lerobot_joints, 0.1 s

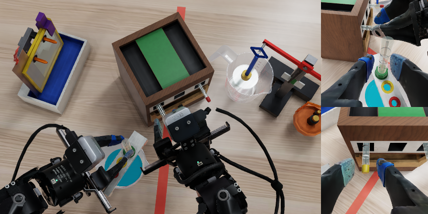R joints -1 11 -28 91 7 7 -22, 320 3 124, 71 50 -49, 58 -81 1, 28. L joints 17 -37 18 101 -18 -24 1, 254 66 145, 62 -69 -38, -74 -67 0, 22. Camera 132 -12 818, 28 4 -96, 13 -99 0
{"right_j1.pos": -1.1, "right_j2.pos": 11.4, "right_j3.pos": -27.6, "right_j4.pos": 90.5, "right_j5.pos": 7.4, "right_j6.pos": 7.3, "right_j7.pos": -22.0, "right_grip.pos": 30, "left_j1.pos": 17.0, "left_j2.pos": -36.8, "left_j3.pos": 18.3, "left_j4.pos": 100.7, "left_j5.pos": -17.7, "left_j6.pos": -23.7, "left_j7.pos": 1.4, "left_grip.pos": 23}

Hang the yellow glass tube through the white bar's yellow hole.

{"right_j1.pos": 0.4, "right_j2.pos": 10.3, "right_j3.pos": -27.9, "right_j4.pos": 88.6, "right_j5.pos": 7.1, "right_j6.pos": 7.2, "right_j7.pos": -22.4, "right_grip.pos": 31, "left_j1.pos": 17.0, "left_j2.pos": -36.8, "left_j3.pos": 18.3, "left_j4.pos": 100.7, "left_j5.pos": -17.7, "left_j6.pos": -23.7, "left_j7.pos": 1.4, "left_grip.pos": 23}
